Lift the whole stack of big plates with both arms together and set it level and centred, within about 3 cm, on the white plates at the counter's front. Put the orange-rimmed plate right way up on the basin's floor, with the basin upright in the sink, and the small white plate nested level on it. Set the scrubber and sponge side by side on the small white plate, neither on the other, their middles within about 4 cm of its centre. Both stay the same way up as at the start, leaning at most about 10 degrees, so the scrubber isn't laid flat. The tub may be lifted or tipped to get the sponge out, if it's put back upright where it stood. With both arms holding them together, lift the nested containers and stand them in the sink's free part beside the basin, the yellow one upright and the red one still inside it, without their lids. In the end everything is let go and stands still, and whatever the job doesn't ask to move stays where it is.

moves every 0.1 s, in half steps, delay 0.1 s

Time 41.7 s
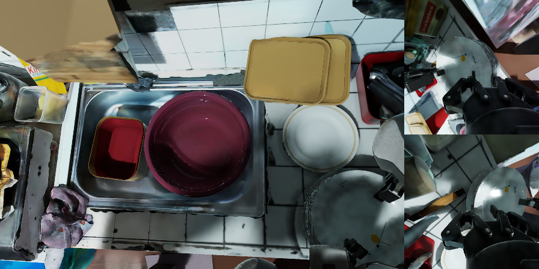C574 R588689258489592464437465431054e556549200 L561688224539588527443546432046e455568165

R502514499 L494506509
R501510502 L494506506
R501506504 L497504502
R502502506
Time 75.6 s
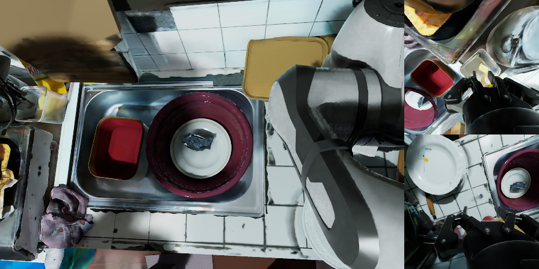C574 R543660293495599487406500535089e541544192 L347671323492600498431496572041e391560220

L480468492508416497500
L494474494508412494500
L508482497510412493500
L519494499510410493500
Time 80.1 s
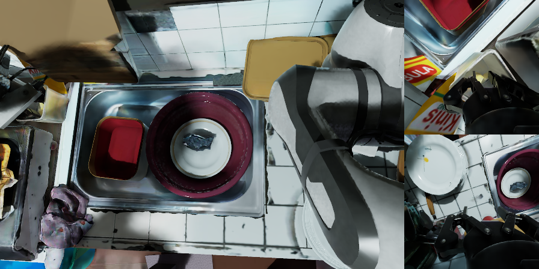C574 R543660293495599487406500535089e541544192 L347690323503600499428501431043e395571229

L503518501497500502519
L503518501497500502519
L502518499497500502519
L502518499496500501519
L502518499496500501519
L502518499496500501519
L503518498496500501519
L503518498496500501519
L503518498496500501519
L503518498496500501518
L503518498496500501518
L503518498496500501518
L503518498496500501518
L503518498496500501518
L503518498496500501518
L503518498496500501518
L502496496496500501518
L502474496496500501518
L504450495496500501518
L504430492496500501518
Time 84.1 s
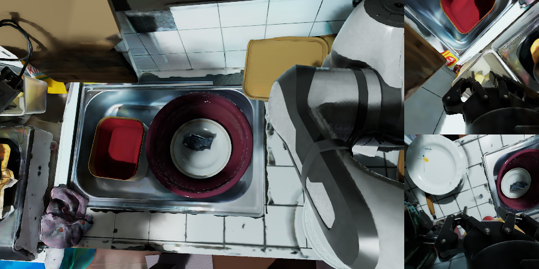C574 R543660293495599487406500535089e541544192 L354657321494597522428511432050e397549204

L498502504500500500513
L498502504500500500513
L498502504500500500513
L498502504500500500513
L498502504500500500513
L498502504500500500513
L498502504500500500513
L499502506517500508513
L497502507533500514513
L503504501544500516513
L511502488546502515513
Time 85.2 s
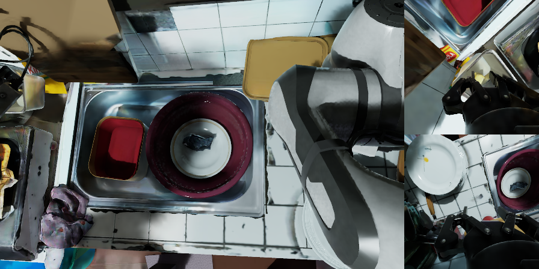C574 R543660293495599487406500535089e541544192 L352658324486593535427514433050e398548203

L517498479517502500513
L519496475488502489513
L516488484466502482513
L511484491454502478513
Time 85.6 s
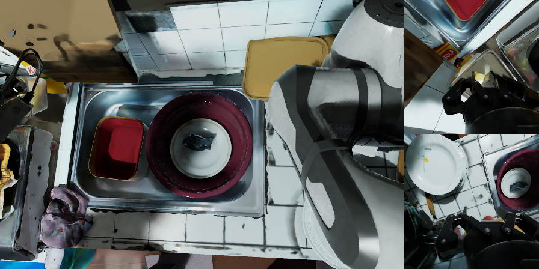C574 R543660293495599487406500535089e541544192 L354660321487592537427516433050e398547202

L504482499463502484513
L496488505476502492513
L493500504487502499513
L496508501490502499513
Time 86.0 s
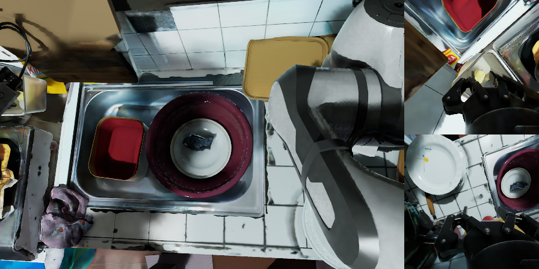C574 R543660293495599487406500535089e541544192 L355657321493596526428513432050e397548203

L498508497493502500513
L499504498493502500513
L497500499494502499513
L498498501497502499513
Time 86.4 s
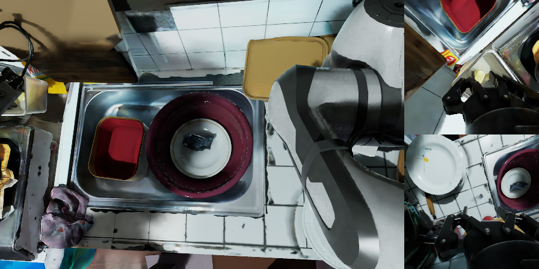C574 R543660293495599487406500535089e541544192 L355658321493597523428511432050e398549204

L498498501498502501513
L500500500500502500513
L502500499500500500513
L501500497500500500513
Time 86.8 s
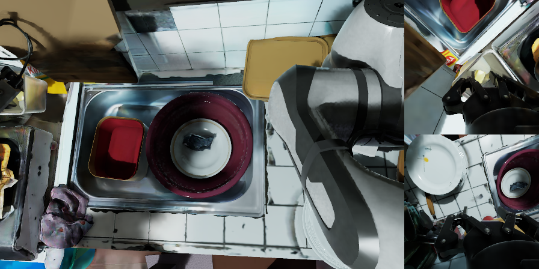C574 R543660293495599487406500535089e541544192 L354658321493597522427510432050e398549205

L502500499500500500513
L502500499516500506513
L500500500534500511513
L502500499547500516512
L512500489552500516513
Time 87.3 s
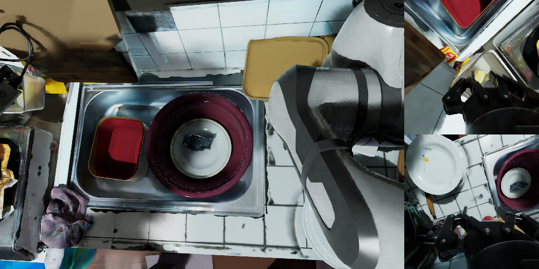C574 R543660293495599487406500535089e541544192 L352658324489595530427512433050e398549204

L520498479524502503512
L522494476494500492512
L515486483472500483512
L509480489459500479512
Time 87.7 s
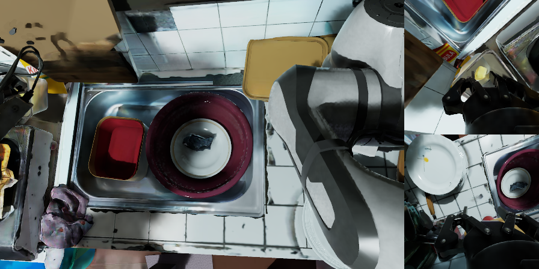C574 R543660293495599487406500535089e541544192 L353660322486592537426515434050e398548202

L503480498471498486512
L493486504484498494512
L493500504493498500512
L496508501496498501512
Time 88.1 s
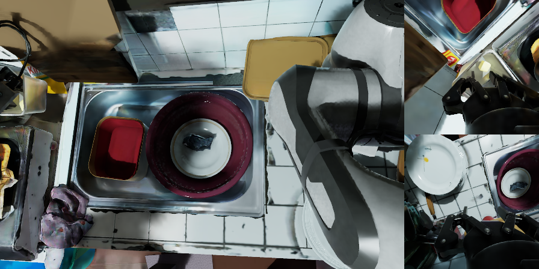C574 R543660293495599487406500535089e541544192 L355657321494597523427512432050e397548204

L497506502497498502512
L497502502498498501512
L497500502500498500512
L498498501500498500512
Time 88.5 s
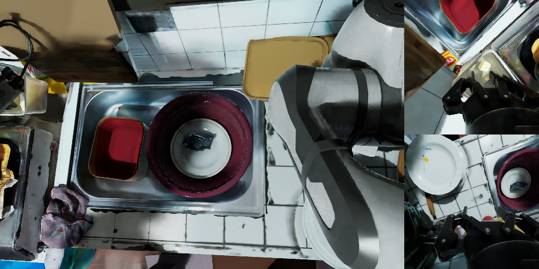C574 R543660293495599487406500535089e541544192 L354658321494597522427510432050e398549205

L500498500500498500512
L502498499500498500512
L504500499500498500512
L504500499500500500512
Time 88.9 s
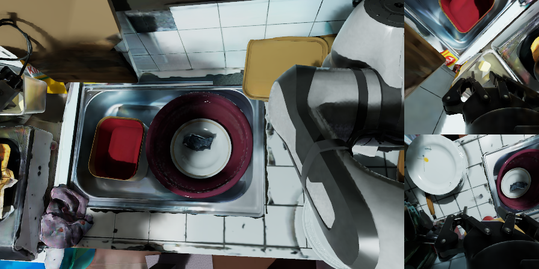C574 R543660293495599487406500535089e541544192 L354658321493597522428510432050e398549205

L504500499500500500512
L502500499500500500512
L502500499500500500512
L501500497500500500512
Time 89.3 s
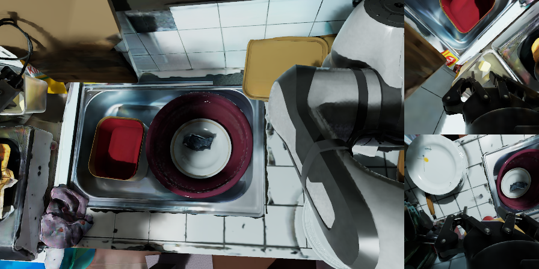C574 R543660293495599487406500535089e541544192 L354658321493597522428510432050e398549205

L501500497500500500512
L499502496489500495512
L500502493477500491512
L498500497471500488512
L493498504468500488512
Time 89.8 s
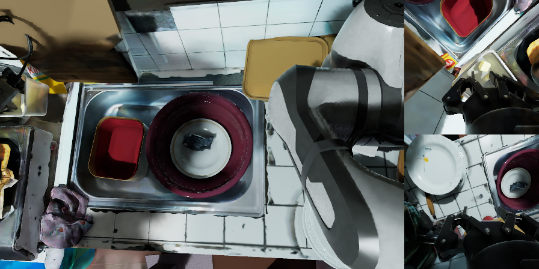C574 R543660293495599487406500535089e541544192 L355658318497599512428506431050e398550207

L494502509466500489512
L496506512465500487512
L500508517476500490512
L500510522487500492512
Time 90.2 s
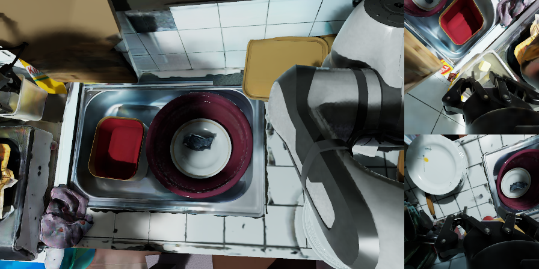C574 R543660293495599487406500535089e541544192 L354656316501600496428498430050e398554212

L502510521496500493512
L504508517500500493512
L504504514503500493512
L506502513503500493512
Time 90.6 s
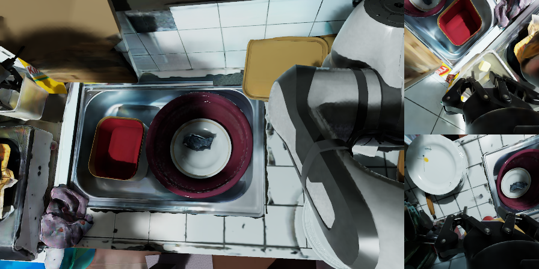C574 R543660293495599487406500535089e541544192 L354658318501600491428495430050e398558217

L504502509503502493512
L502502506501502494512
L501502502501502497512
L500502500500502500512
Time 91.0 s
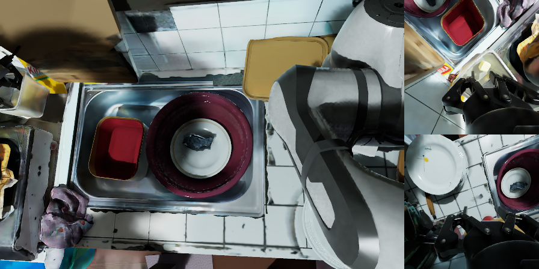C574 R543660293495599487406500535089e541544192 L354658319504600492429497430050e397558217

L502502499500502500512
L503500501500502500512
L500500500500502500512
L500500500500500500512
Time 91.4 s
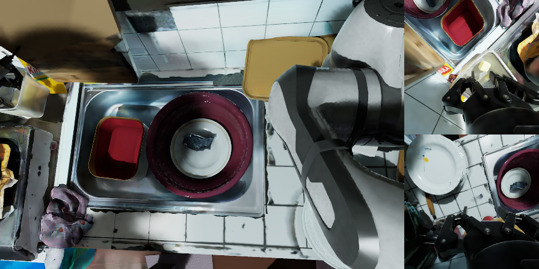C574 R543660293495599487406500535089e541544192 L355658319504600492428498431050e397558217

L499500498500500500512
L499500498500500500512
L517480472500500500512
L534458443500500500512
L555448413497500499512
L568442389494498499512
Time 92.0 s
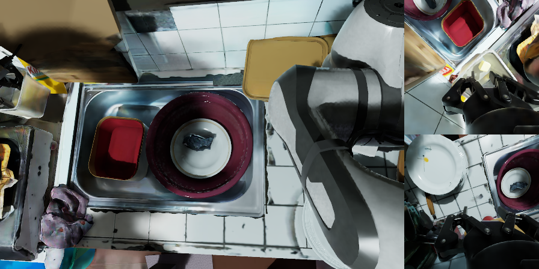C574 R543660293495599487406500535089e541544192 L357655317504600492427498431050e397556214

L580458372489498495512
L583478362483498492512
L582496360480498492512
L580508362477498491512
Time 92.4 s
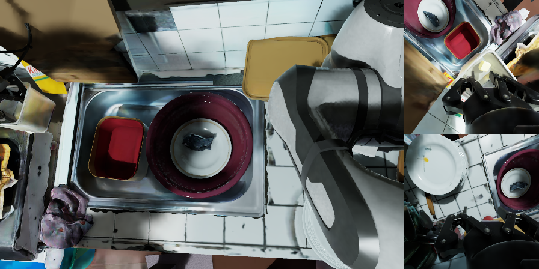C574 R543660293495599487406500535089e541544192 L367650304507599486427496432050e397549204

L580510364477498494512
L579510367477498494512
L580508369477498494512
L580508369477498494512
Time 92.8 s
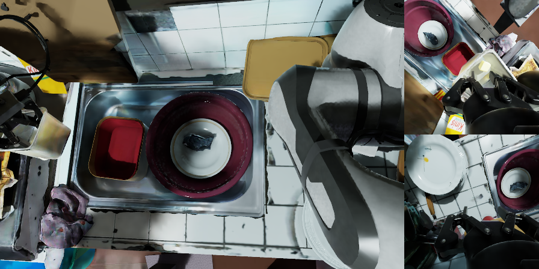C574 R543660293495599487406500535089e541544192 L379652287513596474427491432050e395544195

L555504403486498497512
L530500434493500500512
L509498460498500504512
L501496473499500506512
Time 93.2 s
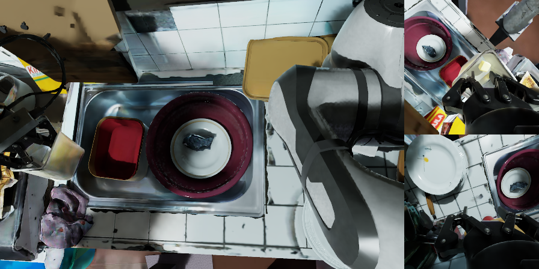C574 R543660293495599487406500535089e541544192 L388653276517593466427489433050e393542190

L500498478499500506512
L501500480499500506512
L502500482501500504512
L502498489501498502512
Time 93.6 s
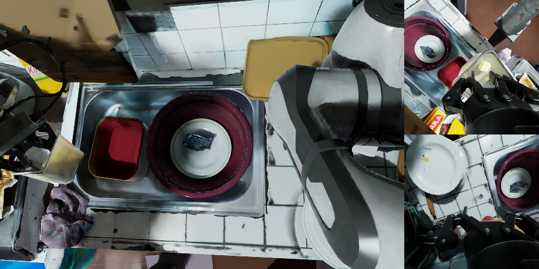C574 R543660293495599487406500535089e541544192 L387653274515593465427487433050e392541188

L499498496503498501512
L498500501503500501512
L496504505503500501512
L498506508501500502512
